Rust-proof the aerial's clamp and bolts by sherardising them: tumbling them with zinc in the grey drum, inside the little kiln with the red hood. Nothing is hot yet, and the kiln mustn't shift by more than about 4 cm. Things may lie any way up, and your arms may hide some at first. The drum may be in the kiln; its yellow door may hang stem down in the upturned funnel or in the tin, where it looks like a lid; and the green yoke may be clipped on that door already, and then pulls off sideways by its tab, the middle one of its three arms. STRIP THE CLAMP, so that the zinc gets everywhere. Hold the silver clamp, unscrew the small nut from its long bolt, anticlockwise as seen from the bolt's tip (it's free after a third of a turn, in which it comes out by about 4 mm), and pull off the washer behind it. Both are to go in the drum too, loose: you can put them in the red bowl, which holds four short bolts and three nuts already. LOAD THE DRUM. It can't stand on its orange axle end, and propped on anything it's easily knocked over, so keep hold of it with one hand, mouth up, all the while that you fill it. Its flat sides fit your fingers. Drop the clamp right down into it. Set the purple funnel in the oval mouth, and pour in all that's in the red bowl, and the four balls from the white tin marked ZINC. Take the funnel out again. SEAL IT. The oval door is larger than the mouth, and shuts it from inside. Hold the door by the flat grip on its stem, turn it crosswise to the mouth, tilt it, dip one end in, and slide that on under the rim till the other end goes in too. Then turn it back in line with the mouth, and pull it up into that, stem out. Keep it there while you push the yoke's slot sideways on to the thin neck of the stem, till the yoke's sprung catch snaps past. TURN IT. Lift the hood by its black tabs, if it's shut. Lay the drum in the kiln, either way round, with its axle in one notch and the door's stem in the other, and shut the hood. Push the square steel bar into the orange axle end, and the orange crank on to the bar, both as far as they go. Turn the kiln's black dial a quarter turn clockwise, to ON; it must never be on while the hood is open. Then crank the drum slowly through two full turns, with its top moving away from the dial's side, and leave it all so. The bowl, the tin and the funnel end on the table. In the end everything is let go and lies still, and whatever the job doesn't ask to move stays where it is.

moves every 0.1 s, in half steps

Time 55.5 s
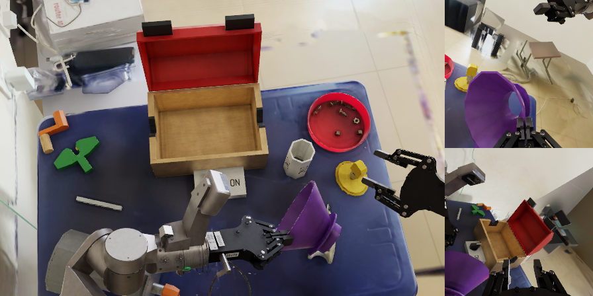C569 R552672312417522552537453580035e636631208 L528705292595528516527459413003e412693219

R513508487474510522500e497480490 L521502490529520515498
R513512489476512524500e498478496 L521506490529520515498
R513516489476512524500 L523504490529520515498
R515522489475512526500 L523506490529520515498
R515528491477510528500 L525504488529520515498
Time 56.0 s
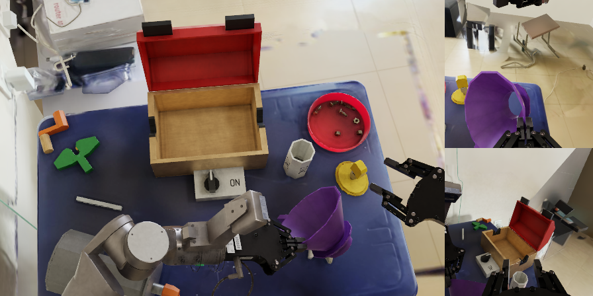C569 R556675310419514556554482582035e636628207 L534707289592538508514487402003e412689229

R515534495477510528500 L523506490529520515498
R511536495479510528500 L525506490529522515498
R505524494488506515500 L525508490529520515498
R500514496496500504500 L525508490529520515498
Re501492510 L523508488527520515498
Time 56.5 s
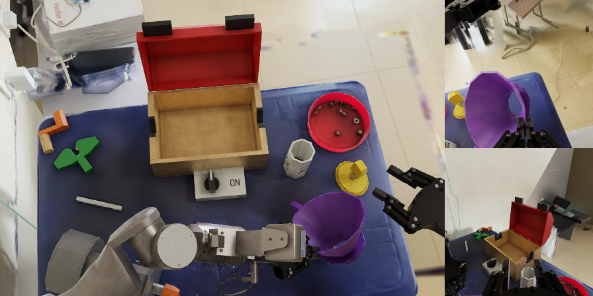C569 R558680309420509560560499580035e637628210 L539710286587550502495513401003e414685239

Re501490510 L523508488529520515498
L523510488529520515498
L525510488529522513498
L525512488529522513498
L523514490529520515498
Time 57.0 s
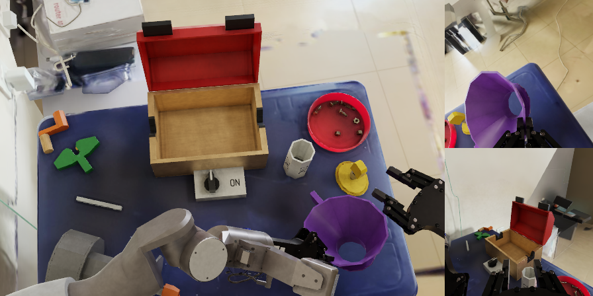C569 R558680309420509559559499580035e637627212 L545714284579561501474536411003e418681249

L523514488529520515498
L525514488529520515498
L523516488527520515498
L523516488527520515498
L523520490529520515498
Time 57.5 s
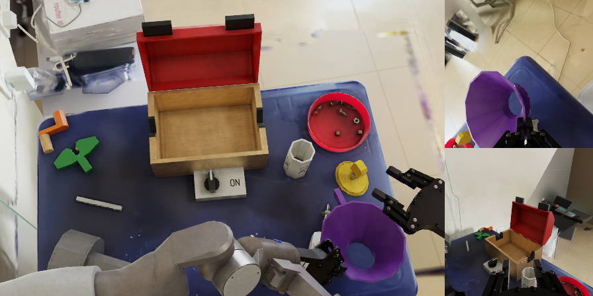C569 R558680309420509559559499580035e637627212 L550719281571571505453552429003e424676257

L525520490529522515498
L523524488529522515498
L521522490525518513498e532492519
L515518491515512510498e523498510
L508516497508504503498
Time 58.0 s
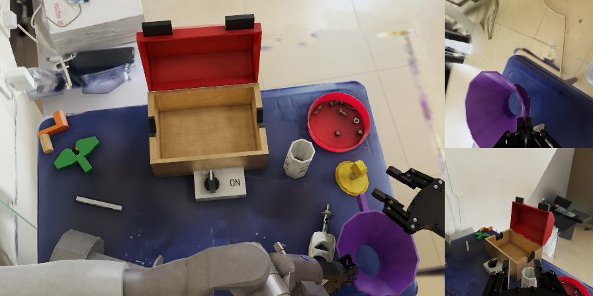C569 R558680309420509559559499580035e637627212 L555724279564577510438558448003e431673263

Re499490506 L504516500
Re499490508 L502516500
R498504498 L502514500502502500498
L502514500
L504514500
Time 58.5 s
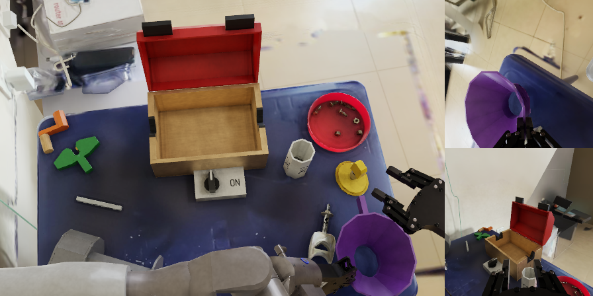C569 R558680309420509559560499580035e637626213 L555728279563577510437559450003e431674262

L504512500
L504506500500500500522
L504500500502500500522
L502498500502500500516
hold
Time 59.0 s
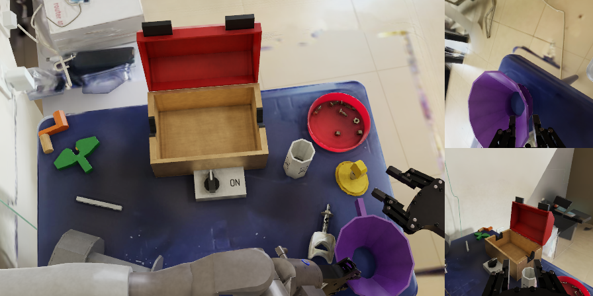C569 R558680309420509559560499580035e637626213 L555729279563577510437559450023e431674262

hold
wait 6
R498504500500496496500 L496494500
R496510502503490492500 L490486499
R491518505507482487500 L476472498
R489524507512474481500 L466462499
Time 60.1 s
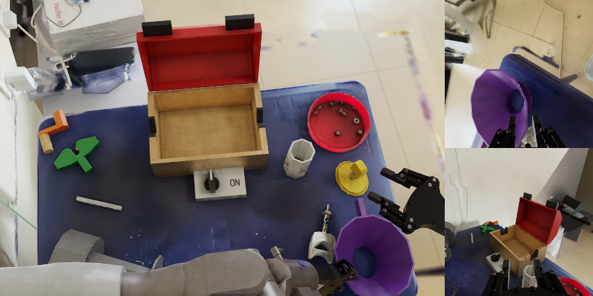C569 R556683309415513551550492586035e637627216 L552725278563577510436559450023e429672262

R489524509512472481500 L460450498
R491522511512474483500 L454444497
R493514509507482489500 L468458499
R493512509507484489500 L468460499
R491518507509480487500 L458452494
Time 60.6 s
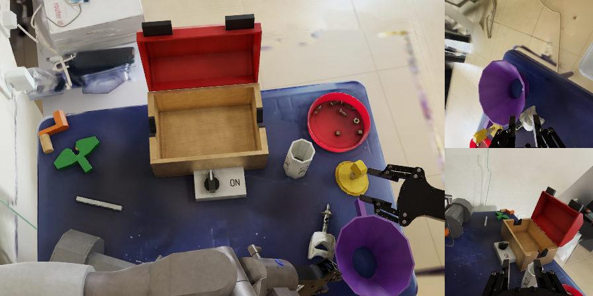C569 R553689310408521534530479593035e638631225 L543714276563577510436559450023e419667261

R493516507507482489500 L460450498
R493516507507482487500 L460450498
R491518507510480485500 L456446498
R491514509509482489500 L460450500
R489518509509478487500 L478472502
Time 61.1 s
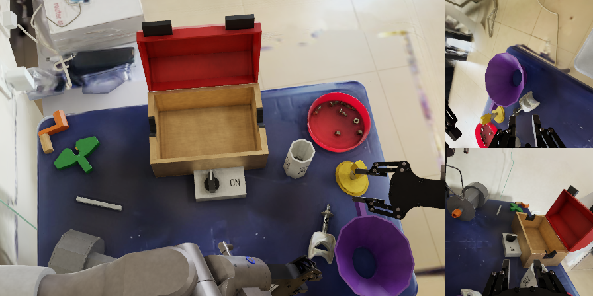C569 R551693311407529521512471595035e637634232 L533702275563577510436559450023e411662259

R489524509512472481500 L494492501
R487522513514470481500
R487522513514470481500
R487524511512472481500
R485522513512472481500
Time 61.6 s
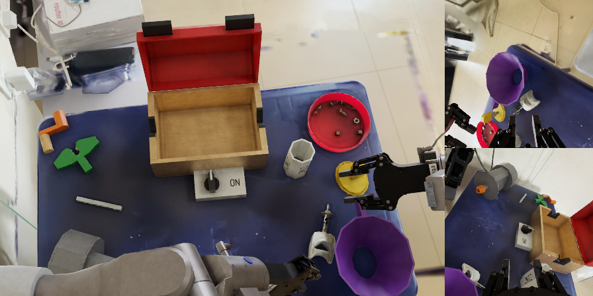C569 R548701313411546498477461589035e633638246 L533701275563577511437559450023e410661258

R485522513514470481500
R485522513514470481500
R487524511512470481500
R487524511512470481500
R487524513514470481500e471514545
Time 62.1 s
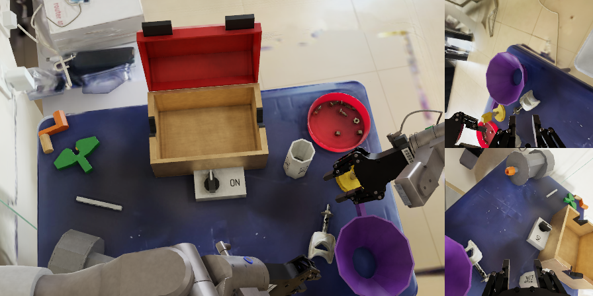C569 R545708314425563480446459573035e627640259 L533701275563577511437559450023e410661258

R487522511514470481500e470512543
R487524507512472481500
R489526505512472481500
R494526503512470481500
R498528500510470479500
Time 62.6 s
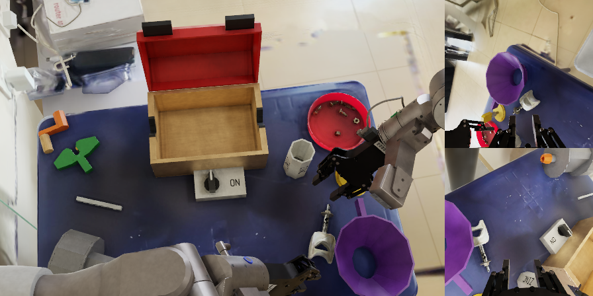C569 R543715315444578470422463550035e619642270 L533701275563577511437559450023e410661258

R500528498510472479500e468480537
R500530496510472479500e468474535
R509530495512470477500
R509528493512470479500
R509528487510470479500
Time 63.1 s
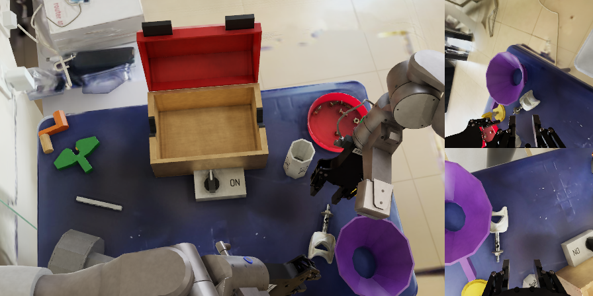C569 R544723314469590468406477524035e612639277 L533701275563577511437559450023e410661258

R510530485510470477500e471474525
R510528485508474479500e471468525
R513522487508478481500
R511518491507482487500
R505510492503490492500
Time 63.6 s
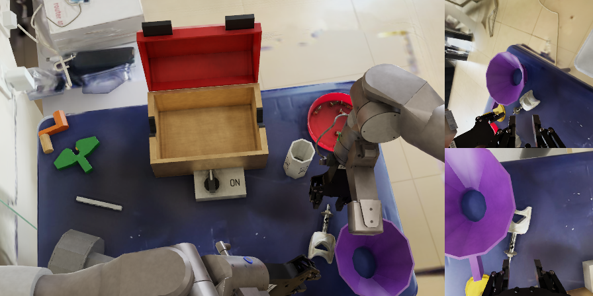C569 R547729311490595471401491503035e607635282 L533701275563577511437559450023e410661258

R505508494501492494500e483472512
R507512493503490492500e479468514
R512512497505488488500
R507512495505488490500
R507512493505488490500
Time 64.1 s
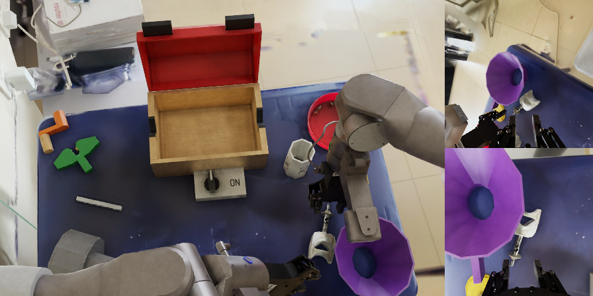C569 R548732310499596474400498494035e603631284 L533701275563577511437559450023e410661258

R505508492501494494500e483480508
R502504496e487480507
R506498505
R504500502
hold
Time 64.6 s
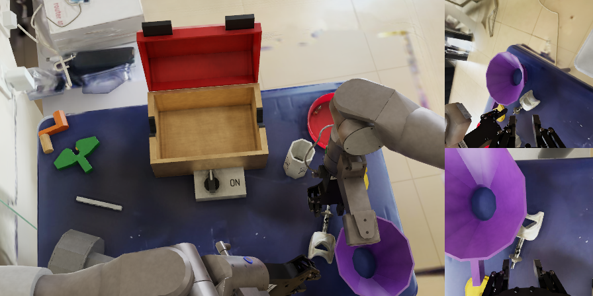C569 R548733309501596474400499492035e601630285 L533701275563577511437559450023e410661258

R504500500
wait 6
R502508496500498498500
R505518494498498498500
R503530488494498499500
R501534486
R501532486496500500500
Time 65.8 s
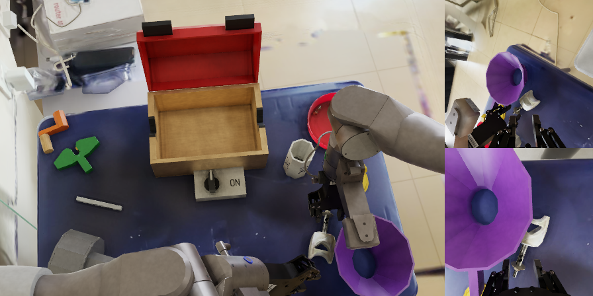C569 R549739308502596471400500491035e600632286 L533701275563577511437559450023e410661258

R499520490e489504505
R501516494e491502505
R500514496
R500516496
R499516494
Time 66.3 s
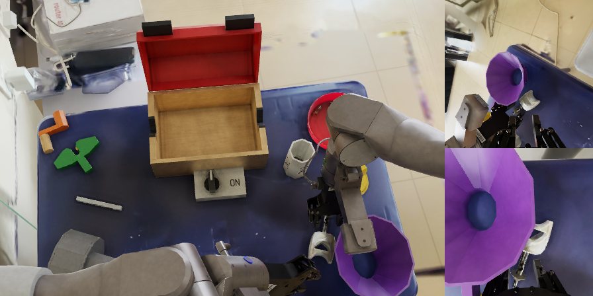C569 R549743306502596470400500491035e599633286 L533701275563577511437559450023e410661258

R499516494
R499516494
R499512494
R498506498500498500465
R498502500500498500465
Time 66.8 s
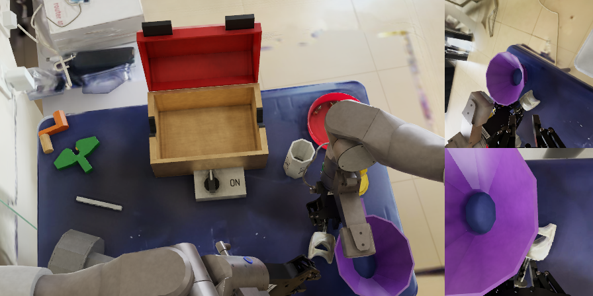C569 R549745305503595470400500490015e598635287 L533701275563577511437559450023e410661258

R498502500500500500479
R500502500500500500492
R498502498500500500492
R498502498500500500492
hold
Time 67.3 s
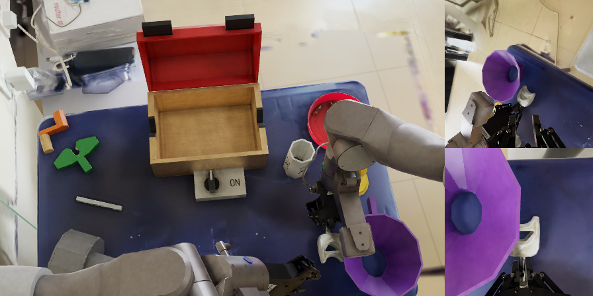C569 R549745305503596470400500491009e598635287 L533701275563577511437559450023e410661258

hold
hold
hold
hold
hold
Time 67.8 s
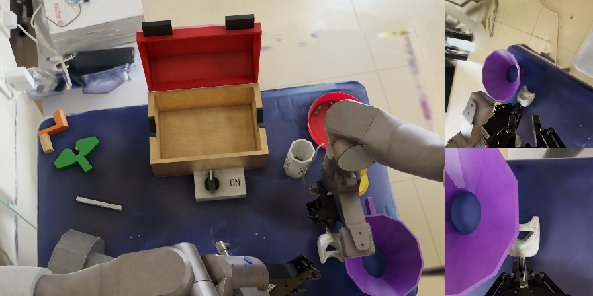C569 R549745305503596471400500491009e598635287 L533701275563577511437559450023e410661258

hold
hold
hold
R500488500
R500476500
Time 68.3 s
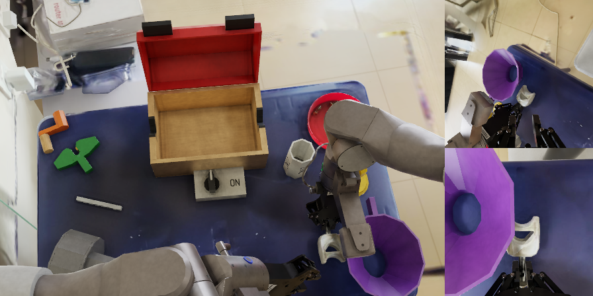C569 R549744305503595470400500490009e599634286 L533701275563577511437559450023e410661258

R493460505500514500492
R489454509500526500492
R487462513500532502492
R487472513500536502492
R489480513500538500492
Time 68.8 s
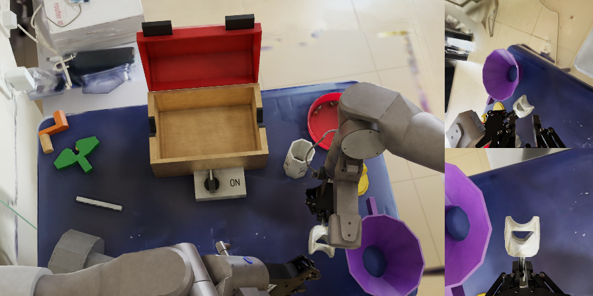C569 R546736307494595470402500518009e601630285 L533701275563577511437559450023e410661258

R487484511498538500492
R487490511498536502492
R487494513500536502492
R483500512500538502492
R481502510500538502492
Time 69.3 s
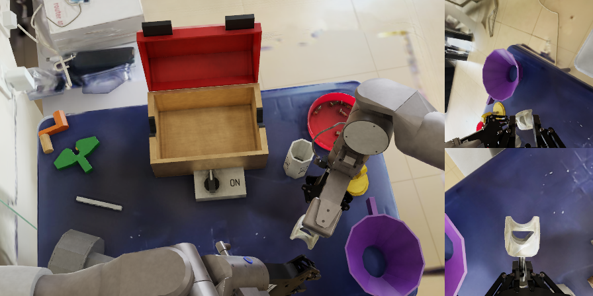C569 R542735310484595473414500551009e604630283 L533701275563577511437559450023e410661258

R483510510498538502492
R483514510498536502492
R485522511498536502492
R485524511500534502492
R491516507500522502492
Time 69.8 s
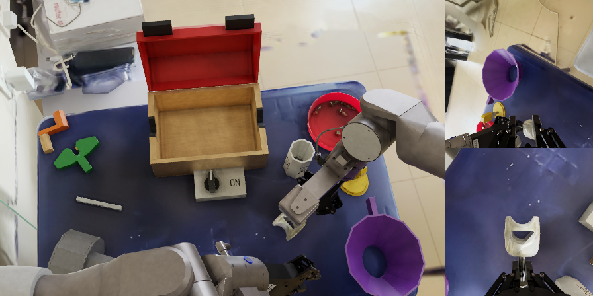C569 R538740313475594478434500575009e605633283 L533701275563577511437559450023e410661258

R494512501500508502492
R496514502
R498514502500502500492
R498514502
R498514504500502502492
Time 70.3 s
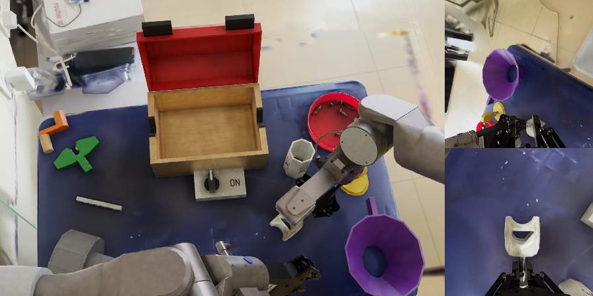C569 R538743313474594478436500577009e605635283 L533701275563577511437559450023e410661258

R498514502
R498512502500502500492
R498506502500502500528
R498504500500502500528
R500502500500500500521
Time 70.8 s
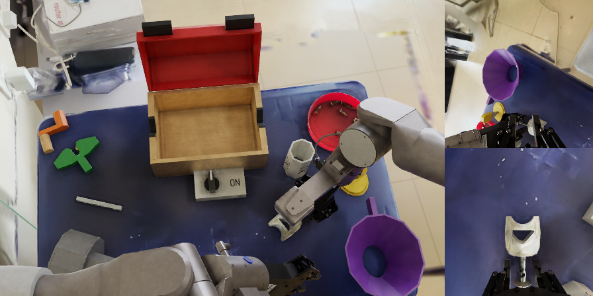C569 R538745313474594479437500578033e604636283 L533701275563577511437559450023e410661258

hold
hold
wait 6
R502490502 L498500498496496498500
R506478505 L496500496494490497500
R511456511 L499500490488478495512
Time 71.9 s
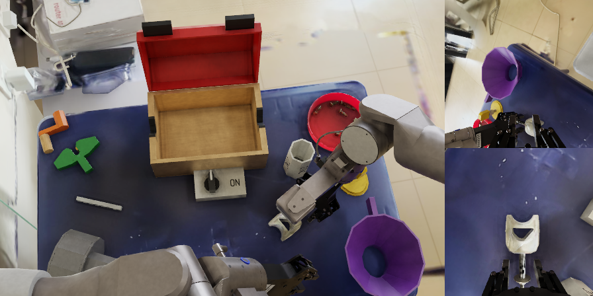C569 R539743313474594478437501578035e605635282 L532701275563577512441558444026e409663257

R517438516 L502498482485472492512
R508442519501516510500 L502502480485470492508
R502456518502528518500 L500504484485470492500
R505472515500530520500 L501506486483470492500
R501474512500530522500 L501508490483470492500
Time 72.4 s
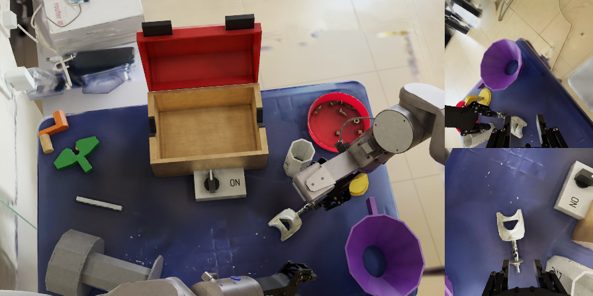C569 R540732318459590484452494588035e614632276 L531703272563575520464551422036e410670253

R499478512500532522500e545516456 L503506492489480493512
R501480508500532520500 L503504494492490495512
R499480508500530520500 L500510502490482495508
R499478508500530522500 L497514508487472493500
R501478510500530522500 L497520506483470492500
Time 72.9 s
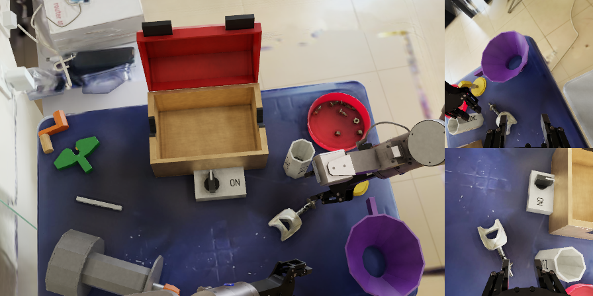C569 R539726321440580499481487597035e623635265 L530705273562574525483544412048e412678247

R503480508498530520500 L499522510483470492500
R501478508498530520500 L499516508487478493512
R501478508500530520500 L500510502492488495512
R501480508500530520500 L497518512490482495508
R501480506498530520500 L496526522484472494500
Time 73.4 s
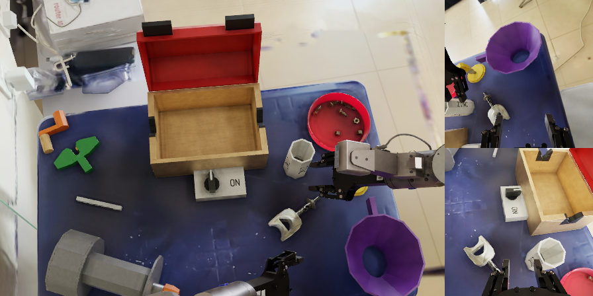C569 R539721324429568517511487598035e629636256 L529710276561574530503535406060e415687239

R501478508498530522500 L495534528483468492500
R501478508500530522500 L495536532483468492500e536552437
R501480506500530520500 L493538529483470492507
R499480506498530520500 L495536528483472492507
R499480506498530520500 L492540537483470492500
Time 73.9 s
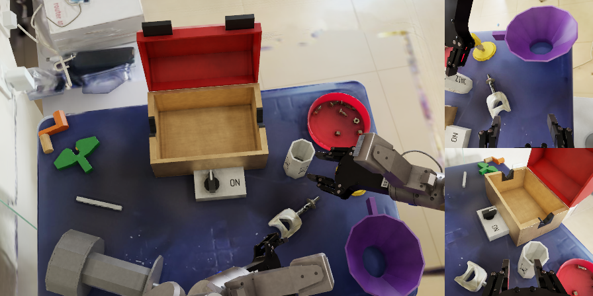C569 R540715328425553539541492591035e633637249 L527719285557574536531521407067e425698225

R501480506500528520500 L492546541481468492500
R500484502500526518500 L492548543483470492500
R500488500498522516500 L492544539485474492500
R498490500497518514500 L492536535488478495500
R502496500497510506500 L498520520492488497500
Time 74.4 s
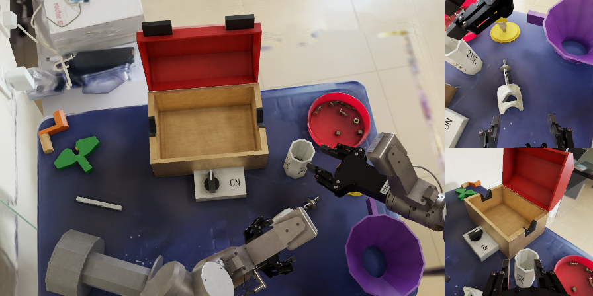C569 R540711330428543554559499580035e634637246 L525729295552576539552508415067e437704215

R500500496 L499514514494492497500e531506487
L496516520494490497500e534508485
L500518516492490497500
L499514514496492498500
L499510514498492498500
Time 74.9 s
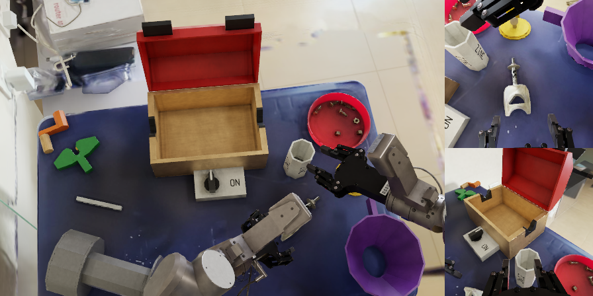C569 R540711329428543554560500580035e634637245 L524732299551577539558504419067e443705213

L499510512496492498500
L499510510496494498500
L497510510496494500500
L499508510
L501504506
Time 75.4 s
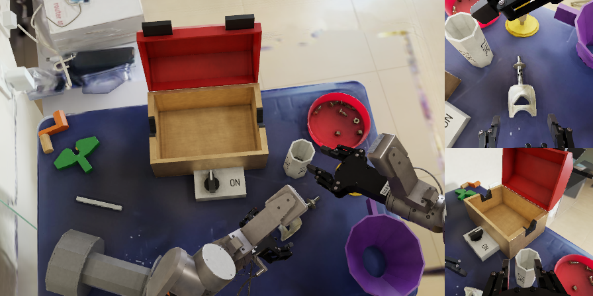C569 R540711329428543554560500580035e634637245 L524735302550577539562501421067e446705213

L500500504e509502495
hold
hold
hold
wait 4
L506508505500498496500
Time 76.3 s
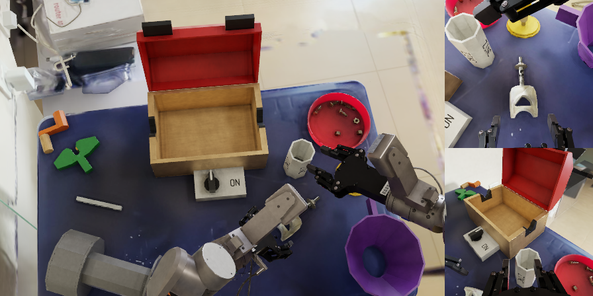C569 R540711329428543554560500580035e634637245 L524735302550577540562501421067e447705212

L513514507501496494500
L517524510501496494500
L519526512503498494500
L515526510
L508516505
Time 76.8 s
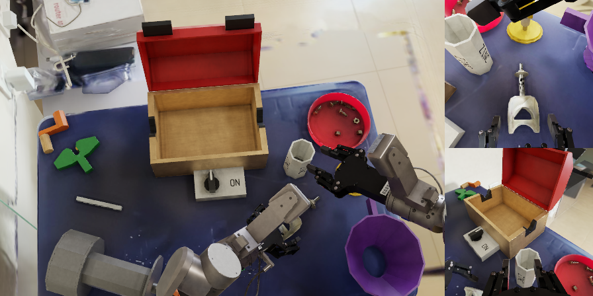C569 R540711329428543554560500580035e634637245 L528740305552574542563499423067e452705209

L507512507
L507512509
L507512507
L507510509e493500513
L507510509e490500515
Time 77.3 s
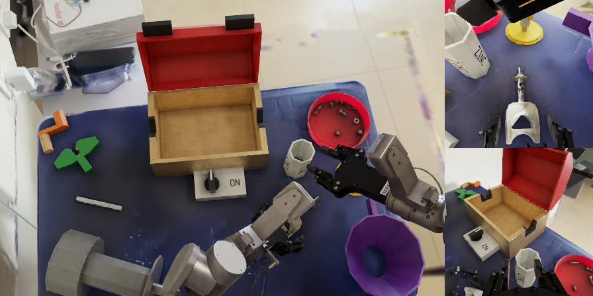C569 R540711329428543554560500580035e634637245 L531743306553574542564499423067e453705211

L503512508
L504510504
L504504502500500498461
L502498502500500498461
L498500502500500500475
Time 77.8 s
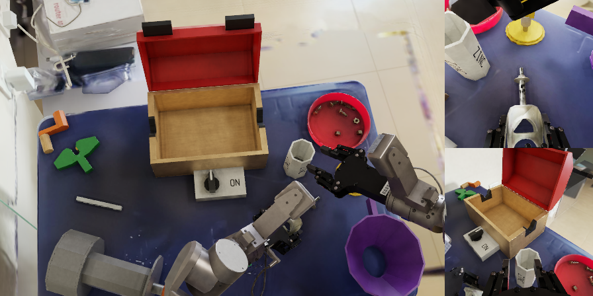C569 R540711329428543554560500580035e634637245 L531744307553574542563499423047e453705212

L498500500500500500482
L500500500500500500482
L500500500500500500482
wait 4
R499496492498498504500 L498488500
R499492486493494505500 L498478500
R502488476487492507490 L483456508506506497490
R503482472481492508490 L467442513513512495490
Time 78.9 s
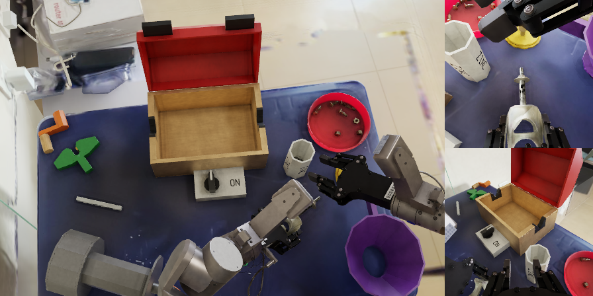C569 R540711324423544546555509583030e635637243 L529739307556572541561499421048e449705213

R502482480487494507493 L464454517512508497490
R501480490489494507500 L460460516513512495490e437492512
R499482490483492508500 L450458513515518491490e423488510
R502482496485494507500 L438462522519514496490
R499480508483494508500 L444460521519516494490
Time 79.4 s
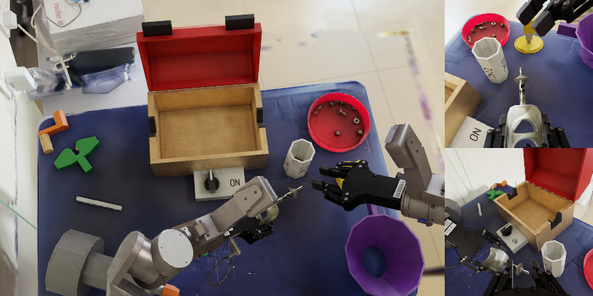C569 R539707319417545533548527583026e635636241 L518729310566563542549506413048e433703215

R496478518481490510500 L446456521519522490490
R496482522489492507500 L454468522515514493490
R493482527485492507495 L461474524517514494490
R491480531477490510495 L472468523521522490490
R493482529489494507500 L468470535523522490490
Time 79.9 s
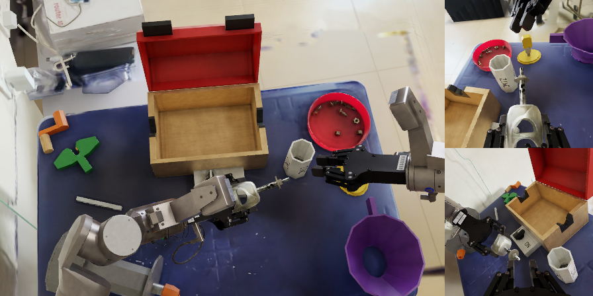C569 R537703324411542519538545581021e633636249 L510720315579549537533517407048e423699217

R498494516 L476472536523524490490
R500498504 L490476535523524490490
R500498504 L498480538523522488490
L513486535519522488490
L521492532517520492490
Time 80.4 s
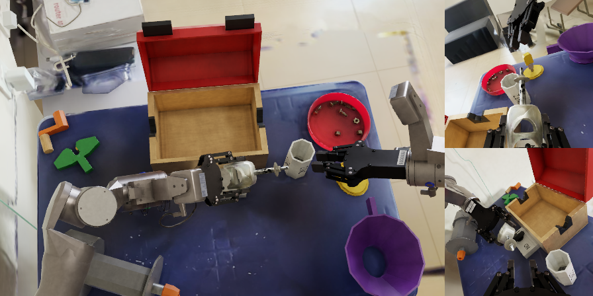C569 R538703325411542518538545581021e632636250 L510715323590534527515534407048e423696227

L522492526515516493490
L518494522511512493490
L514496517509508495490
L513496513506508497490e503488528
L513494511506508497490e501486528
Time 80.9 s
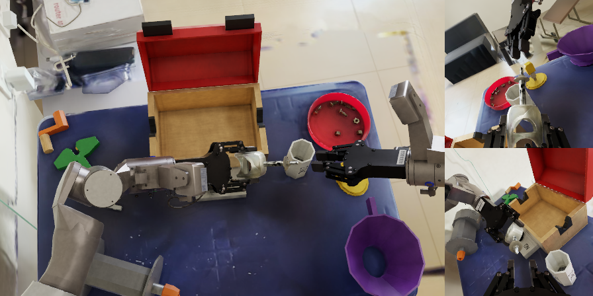C569 R537703325411542518538545581021e632636250 L514714327594528520507541409048e426694235

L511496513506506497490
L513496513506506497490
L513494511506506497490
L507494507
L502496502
